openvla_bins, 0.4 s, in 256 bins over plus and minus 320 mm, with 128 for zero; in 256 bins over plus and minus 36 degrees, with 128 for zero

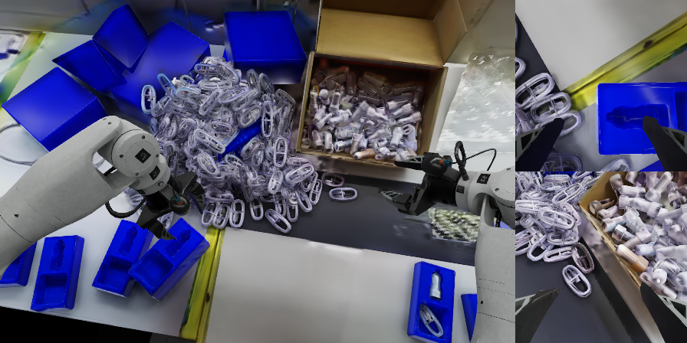R 298 13 777, -53 -13 84, 62 -73 29, 82. L -153 114 769, 26 61 74, -64 69 -34, 82. Camera 838, 0 -45 -90

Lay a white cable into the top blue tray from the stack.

135 125 133 116 144 110 255 128 128 128 128 128 128 255
